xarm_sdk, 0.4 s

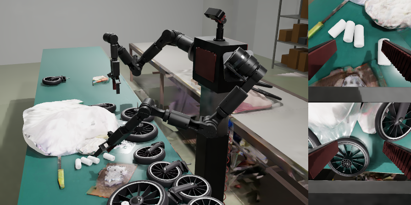R 442 -435 189, -1 1 -100, -1 -100 -1, 86. L 672 146 59, 52 -44 -74, -77 -61 -18, 86. Camera 942 1674 897, -32 -88 -34, -94 34 0
right.set_servo_cartesian([441.7, -435.2, 188.8, -179.6, 0.5, -0.4])
right.set_gripper_position(850)
left.set_servo_cartesian([672.0, 145.8, 58.8, -166.5, -40.9, -60.6])
left.set_gripper_position(850)

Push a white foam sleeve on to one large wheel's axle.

left.set_servo_cartesian([678.2, 133.9, 57.2, -166.6, -41.0, -60.5])
left.set_gripper_position(732)
